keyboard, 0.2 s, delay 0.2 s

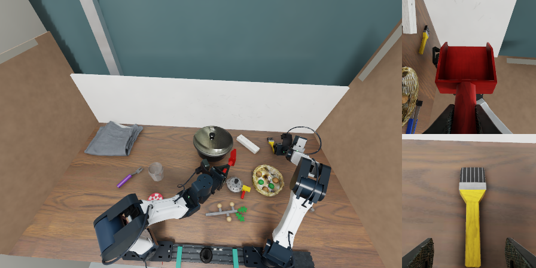R 507 805 628, 0 61 79, 100 0 0, 53. L 131 639 374, 67 9 74, 5 -100 8, 16. Camera 882, 2 74 67, 100 -2 0

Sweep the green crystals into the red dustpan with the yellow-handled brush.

R> r1 w1 x1 L> x15
